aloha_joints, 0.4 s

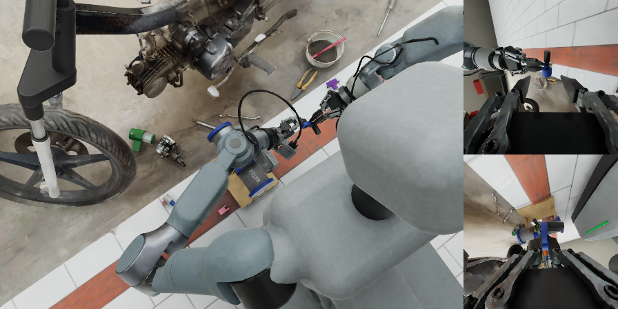R joints -143 -27 42 100 -122 -29 26, 248 -200 243, 1 79 -61, -96 17 20, 12. L joints 39 -53 38 -113 53 -21 36, 252 -143 284, 0 -79 -61, -7 61 -79, 60. Camera 48 229 1376, 21 -13 -97, -53 -84 0
[0.672, -0.919, 0.658, -1.966, 0.921, -0.367, 0.628, 0.60, -2.492, -0.466, 0.742, 1.750, -2.133, -0.508, 0.458, 0.11]

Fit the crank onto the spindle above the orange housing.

[0.674, -0.915, 0.658, -1.966, 0.922, -0.364, 0.625, 0.58, -2.493, -0.466, 0.745, 1.751, -2.134, -0.505, 0.461, 0.00]
